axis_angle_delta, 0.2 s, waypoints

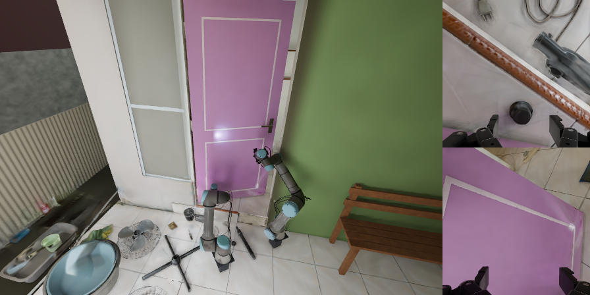R 366 -184 919, 71 -34 -62, -66 1 -75, 88. L 621 170 214, 21 0 -98, 0 100 0, 66. Camera -954 787 1932, 79 -36 -50, -40 -91 2

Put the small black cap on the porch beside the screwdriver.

right position: 0.0 0.0 0.0; rotation: 0.07 -0.97 -0.22 0.2
left position: 0.7 -0.2 -2.9; rotation: 0.12 -0.99 0.00 2.2; gripper: 6.6
